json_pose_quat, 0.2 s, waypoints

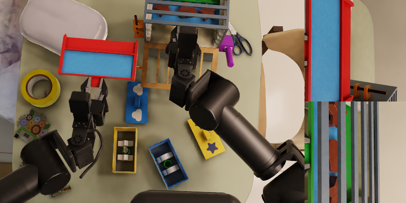R 588 -21 211, 89 -3 -45, -3 -100 -1, 28. L 424 217 199, 91 -3 -42, -3 -100 0, 28. Camera 163 45 1168, 22 1 -97, 5 -100 0
{"right": {"position": [0.588, -0.021, 0.211], "rotation": [0.006, 0.851, -0.016, 0.525], "gripper": 0.028}, "left": {"position": [0.424, 0.217, 0.199], "rotation": [0.009, 0.842, -0.013, 0.540], "gripper": 0.028}}

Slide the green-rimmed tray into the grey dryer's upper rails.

{"right": {"position": [0.591, -0.022, 0.214], "rotation": [0.008, 0.850, -0.015, 0.527], "gripper": 0.050}, "left": {"position": [0.424, 0.218, 0.199], "rotation": [0.007, 0.841, -0.013, 0.540], "gripper": 0.000}}
